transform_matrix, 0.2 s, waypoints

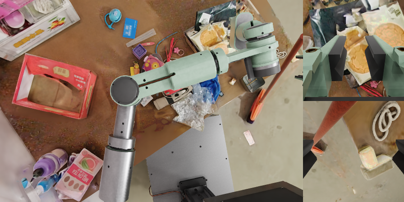R 396 -453 79, 27 -1 -96, 96 -2 27, 75. L 547 -93 237, 26 -32 -91, -95 10 -30, 21. Camera 352 299 960, 1 -10 -100, -17 -98 9
right matrix: 0.019 0.963 0.268 0.396 1.000 -0.017 -0.009 -0.453 -0.004 0.268 -0.963 0.079; gripper: 0.075
left matrix: -0.192 -0.947 0.258 0.547 -0.943 0.105 -0.317 -0.093 0.274 -0.304 -0.912 0.237; gripper: 0.021

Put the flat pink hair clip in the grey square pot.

right matrix: 0.021 0.963 0.268 0.396 1.000 -0.019 -0.010 -0.453 -0.005 0.268 -0.963 0.079
left matrix: -0.109 -0.973 0.204 0.599 -0.978 0.068 -0.195 -0.005 0.176 -0.221 -0.959 0.183; gripper: 0.022
